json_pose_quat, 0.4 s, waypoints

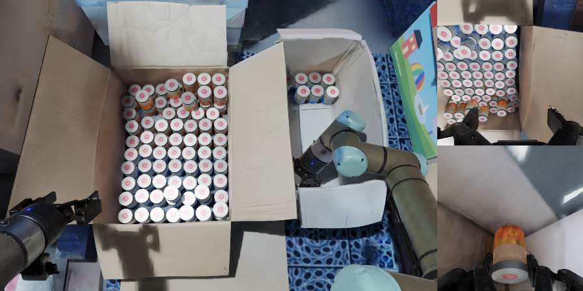R 454 -176 70, -47 41 -78, -66 -75 0, 46. L 372 367 441, 48 -1 -88, -1 100 -1, 88. Camera 309 57 1073, 27 1 -96, 2 -100 -1
{"right": {"position": [0.454, -0.176, 0.070], "rotation": [0.117, -0.883, 0.330, 0.313], "gripper": 0.046}, "left": {"position": [0.372, 0.367, 0.441], "rotation": [0.250, -0.005, 0.968, -0.004], "gripper": 0.088}}

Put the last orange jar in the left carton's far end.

{"right": {"position": [0.461, -0.183, 0.084], "rotation": [0.115, -0.882, 0.332, 0.314], "gripper": 0.006}}
